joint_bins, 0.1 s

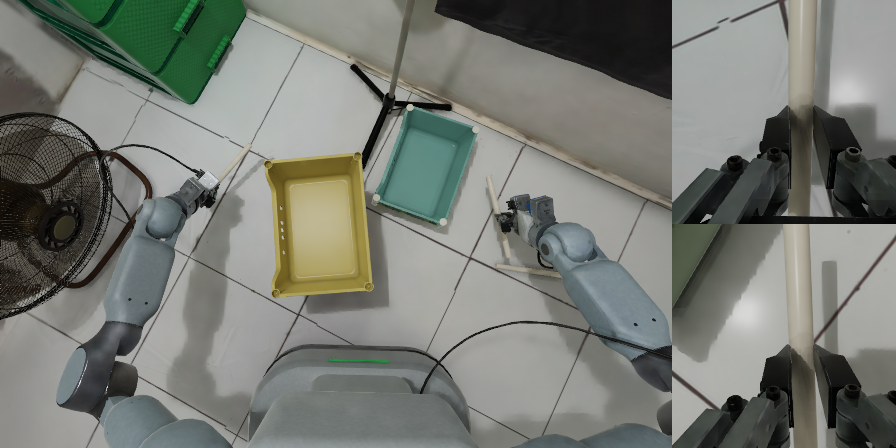R joints -41 25 -26 84 71 -35 1, 438 -409 133, 33 11 -94, 24 -97 -3, 15. L joints 46 -38 3 -71 -10 29 31, 532 437 141, 47 -8 -88, -64 -72 -27, 15. Camera 294 11 1231, 11 5 -99, 1 -100 -5

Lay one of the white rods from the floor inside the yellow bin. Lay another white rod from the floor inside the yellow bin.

128 125 130 141 139 127 140 0 143 133 115 111 113 136 121 0
